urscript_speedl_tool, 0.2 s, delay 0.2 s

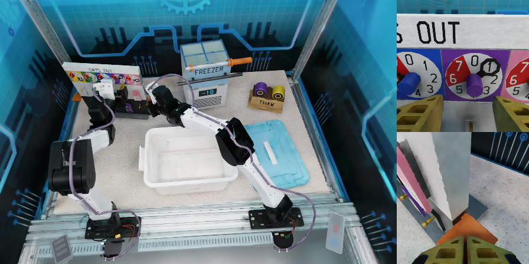R -205 821 672, -57 48 66, 76 0 65, 0. L -330 715 667, 7 3 100, 100 -1 -7, 43. Camera 945, 0 85 53, 100 0 0

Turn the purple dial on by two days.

speedl(in_tool([0.000, -0.003, 0.000, 0.00, 0.00, 0.00]), a=5) # right
rq_move(255) # right
speedl(in_tool([-0.002, -0.001, -0.002, 0.00, 0.00, 0.00]), a=5) # left
rq_move(139) # left
